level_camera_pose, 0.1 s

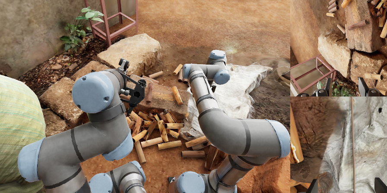R 383 890 628, -4 98 -17, 100 5 5, 88. L -71 473 416, 7 68 73, -39 70 -60, 46. Camera 1100, 2 82 57, 100 -3 0
R596723407496598483600505505088 L482618354507568573461570440046

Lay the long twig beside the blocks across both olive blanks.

R601735409492596473600509503088 L482618354507568573461570440047
